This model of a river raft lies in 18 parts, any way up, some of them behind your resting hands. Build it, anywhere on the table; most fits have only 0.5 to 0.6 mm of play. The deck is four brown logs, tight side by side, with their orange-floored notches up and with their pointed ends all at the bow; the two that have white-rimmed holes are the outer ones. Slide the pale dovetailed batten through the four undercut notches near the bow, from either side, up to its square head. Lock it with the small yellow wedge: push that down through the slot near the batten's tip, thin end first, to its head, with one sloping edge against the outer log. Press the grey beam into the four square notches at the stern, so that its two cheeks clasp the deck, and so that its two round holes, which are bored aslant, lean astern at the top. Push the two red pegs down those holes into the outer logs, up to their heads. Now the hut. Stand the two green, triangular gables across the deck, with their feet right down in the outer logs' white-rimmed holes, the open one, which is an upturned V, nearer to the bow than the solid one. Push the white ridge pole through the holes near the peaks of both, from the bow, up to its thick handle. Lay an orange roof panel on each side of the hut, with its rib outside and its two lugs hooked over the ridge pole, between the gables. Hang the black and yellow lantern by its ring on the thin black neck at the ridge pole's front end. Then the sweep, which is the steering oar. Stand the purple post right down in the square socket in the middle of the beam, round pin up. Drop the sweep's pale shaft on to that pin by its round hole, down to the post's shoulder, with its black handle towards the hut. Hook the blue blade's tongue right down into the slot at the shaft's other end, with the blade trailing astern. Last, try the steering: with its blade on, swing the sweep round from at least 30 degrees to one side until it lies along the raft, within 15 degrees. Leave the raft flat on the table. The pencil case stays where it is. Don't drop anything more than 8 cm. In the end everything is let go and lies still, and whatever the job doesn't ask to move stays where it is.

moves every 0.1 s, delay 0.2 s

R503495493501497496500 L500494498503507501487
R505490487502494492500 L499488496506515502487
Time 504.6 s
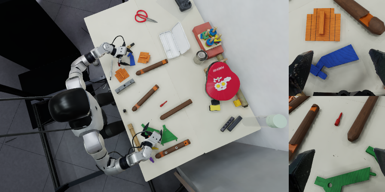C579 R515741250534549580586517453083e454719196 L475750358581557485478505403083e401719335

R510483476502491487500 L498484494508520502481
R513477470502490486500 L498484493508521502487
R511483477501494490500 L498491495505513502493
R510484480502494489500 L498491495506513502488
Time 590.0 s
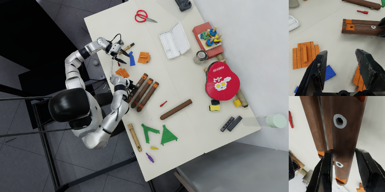C579 R483750308554584495427550547030e467684272 L472731347582538457454500411042e396712337

R500503499
R500503498
R500502499
hold
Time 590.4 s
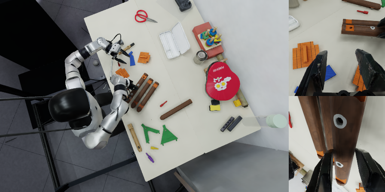C579 R484750309554584495427550547030e467685272 L472731347582538457454500411042e396712337

hold
hold
R501506500
R501512499
R501510500
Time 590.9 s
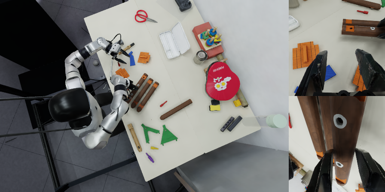C579 R483751308554584495427550546030e467686272 L472731347582538457454500411042e396712337

R502508501
R502508501
R502509500
R502506500
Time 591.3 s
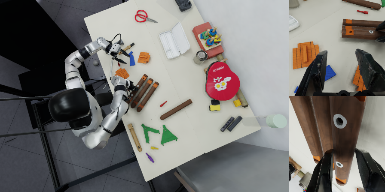C579 R483755308554584495426550546030e467688272 L472731347582538457454500411042e396712337

R502505501
R501506501
R501507501
R501506501
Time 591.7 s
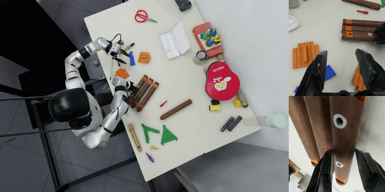C579 R484757308554584495427550546030e466690273 L472731347582538457454500411042e396712337

R501503501
hold
hold
hold
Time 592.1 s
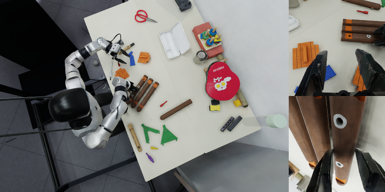C579 R484759308554584495427550546030e465691273 L472731347582538457454500411042e396712337

R501500500499500500515
R500500500499500500515
R500500500500500500512
hold
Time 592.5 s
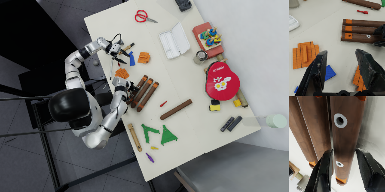C579 R484759308555584494427551546042e465692273 L472731347582538457454500411042e396712337

R499501499
hold
hold
R498496500
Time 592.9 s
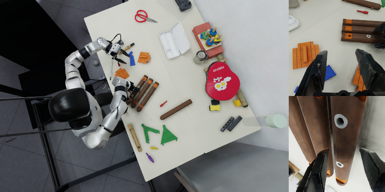C579 R484759308554584494427550546043e465691273 L472731347582538457454500411042e396712337

R497491501
R494483501
R492479501
R490477500
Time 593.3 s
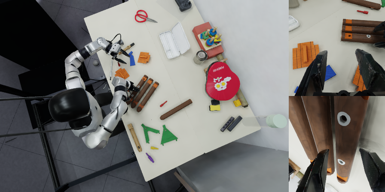C579 R484756308555583495427551546043e466689273 L472731347582538457454500411042e396712337

R489477500
R491485500
R493494500
R496499500
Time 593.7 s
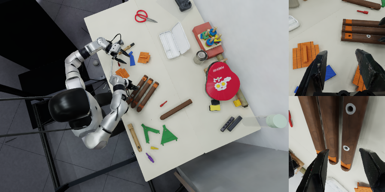C579 R482748309556583495427551546043e467685272 L472731347582538457454500411042e396712337

R497499500
R497499500
R498499500
hold
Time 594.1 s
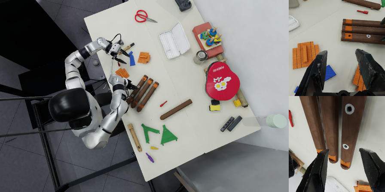C579 R481748308555583495427551546043e467684272 L472731347582538457454500411042e396712337

hold
hold
hold
hold
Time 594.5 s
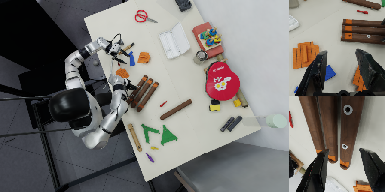C579 R481748309554584495427550546043e469683271 L472731347582538457454500411042e396712337

R510500493504503501510
R519499487509506503510
R528499481511507504506
R528500480511504503500
R528500480510503502500
R529500479509503502500
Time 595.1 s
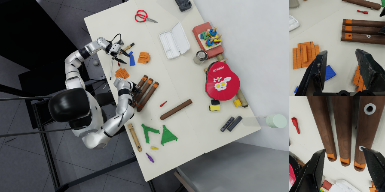C579 R490747303550586499430541559053e476680263 L472731347582538457454500411042e396712337

R529500479508502502500
R531499479508503502500
R521500486505501501500
R521500487505501501500
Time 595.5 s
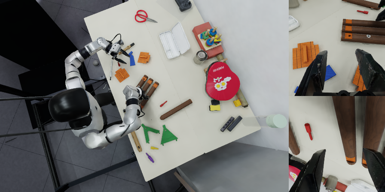C579 R502746294548588505434533567053e484677253 L472731347582538457454500411042e396712337

R525500484506501501500
R533499478507503501500
R522500486504500501500
R522501487504500501500
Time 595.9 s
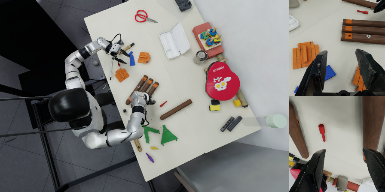C579 R511745288547588509437526573053e487677244 L472731347582538457454500411042e396712337

R527501484506502501500
R535500478507504501500
R525500485505502501500
R525501486505502501500
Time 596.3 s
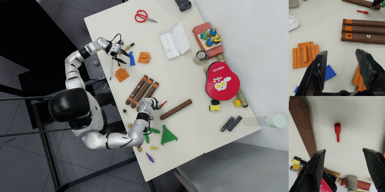C579 R520746282545588514439519577053e488677238 L472731347582538457454500411042e396712337

R526503485507502501500
R530503482507504501500
R526502485506503501500
R517500491503501500500
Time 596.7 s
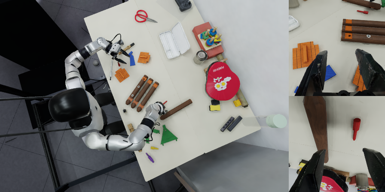C579 R529746277543588519443511581053e489678234 L472731347582538457454500411042e396712337

R514502493503501500500
R512505494503502500500
R513506494503502500500
R511505496503501500500
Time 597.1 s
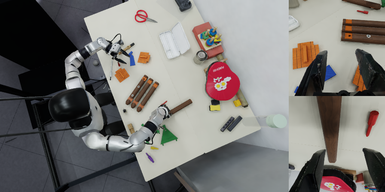C579 R534747274542588522445506583053e489680232 L472731347582538457454500411042e396712337

R510504497502501500500
R509504497502501500500
R508504497
R508504496502501500500
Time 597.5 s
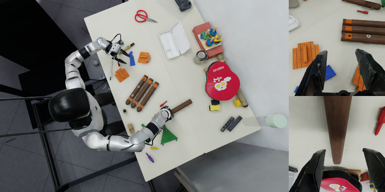C579 R537749273542587524447502585053e489682233 L472731347582538457454500411042e396712337

R506503497
R504501498
hold
hold
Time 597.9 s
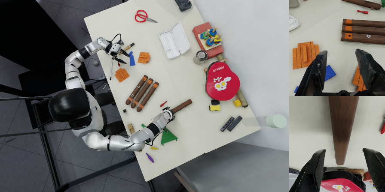C579 R539750272542587526449499586053e489683233 L472731347582538457454500411042e396712337

hold
hold
hold
hold
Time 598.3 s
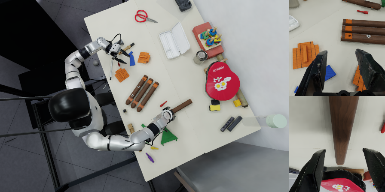C579 R540750272542587526448500586053e489683233 L472731347582538457454500411042e396712337

hold
hold
R503511502500500500496
R506522505
R509524505
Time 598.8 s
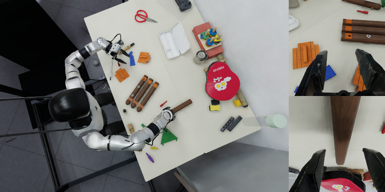C579 R540751272542587525448500585052e489685235 L472731347582538457454500411042e396712337

R512518502
R511511499
R508509498
R506503497499500498467
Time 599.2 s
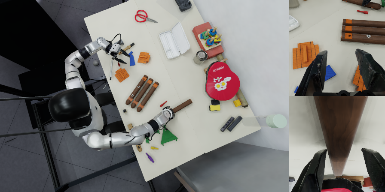C579 R541760275541587526447499585050e489692240 L472731347582538457454500411042e396712337

R504501497499500499467
R502499497499500499480
R502499498500500499487
R501499498500500499487
